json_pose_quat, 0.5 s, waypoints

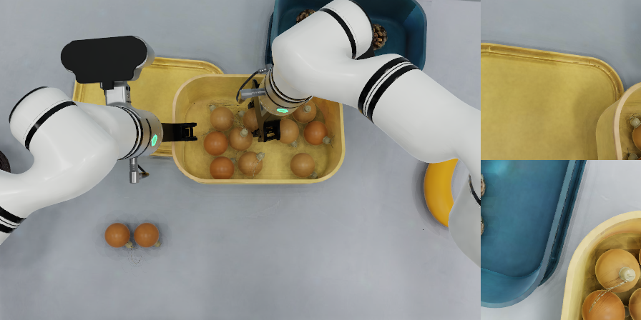R 432 -46 68, 11 13 -99, -98 -17 -13, 36. L 402 72 89, 30 -25 -92, -3 -97 25, 4. Camera 154 15 857, 26 -4 -96, -1 -100 4
{"right": {"position": [0.432, -0.046, 0.068], "rotation": [0.085, -0.764, 0.640, -0.002], "gripper": 0.036}, "left": {"position": [0.402, 0.072, 0.089], "rotation": [0.126, 0.980, 0.005, 0.153], "gripper": 0.004}}

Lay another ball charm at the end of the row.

{"right": {"position": [0.427, -0.051, 0.093], "rotation": [0.088, -0.760, 0.644, 0.000], "gripper": 0.015}, "left": {"position": [0.402, 0.070, 0.089], "rotation": [0.128, 0.980, 0.005, 0.153], "gripper": 0.000}}
